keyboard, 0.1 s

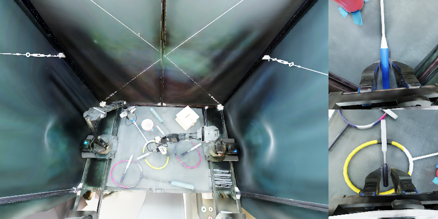R -53 1208 214, -52 81 -26, -42 2 91, 17. L -288 1225 516, 20 94 -26, -81 1 -59, 23. Camera 1242, 2 89 45, 100 -2 0

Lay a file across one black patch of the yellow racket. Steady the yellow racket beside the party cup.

R> a1 r1 x17 L> x23
